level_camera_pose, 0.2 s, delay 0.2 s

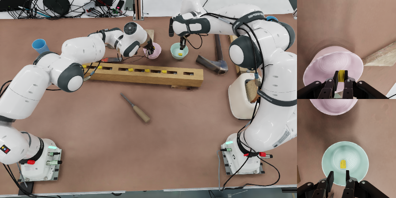R 220 980 840, 2 100 -2, 11 1 99, 29. L 32 1020 860, 33 87 38, -20 -33 92, 16. Camera 1073, 1 90 43, 100 -1 0
R555745460502600498511501599029 L508755465533587538480467592016

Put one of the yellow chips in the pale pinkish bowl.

R555743460502600499511501599029 L508754465533587538480467592028
